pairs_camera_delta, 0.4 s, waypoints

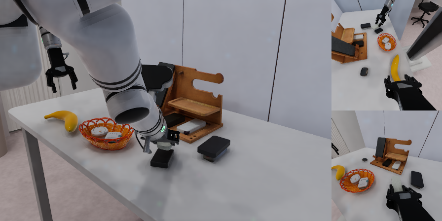R -3 75 673, 16 32 93, 98 6 -19, 38. L -347 -79 924, 26 97 1, -79 22 -57, 61. Camera 371, 0 -94 -35

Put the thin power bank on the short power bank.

R: position x=-5 y=+20 z=-7 rotation rx=-0.9 ry=-1.3 rz=-0.6 grip=-10 | L: position x=+0 y=+0 z=+0 grip=+1
